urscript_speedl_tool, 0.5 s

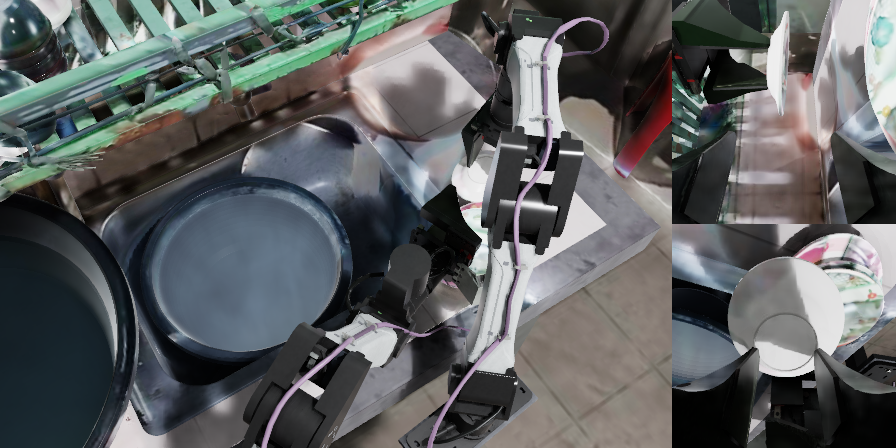R 244 882 672, 1 100 0, 79 -1 -61, 44. L 179 904 600, 63 2 78, -1 100 -2, 79. Camera 1017, 0 85 53, 100 0 0

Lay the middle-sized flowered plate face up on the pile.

speedl(in_tool([0.000, 0.000, 0.000, 0.00, 0.00, 0.00]), a=5) # right
rq_move(159) # right
speedl(in_tool([0.000, -0.006, 0.069, 0.00, -0.01, 0.00]), a=5) # left
rq_move(23) # left
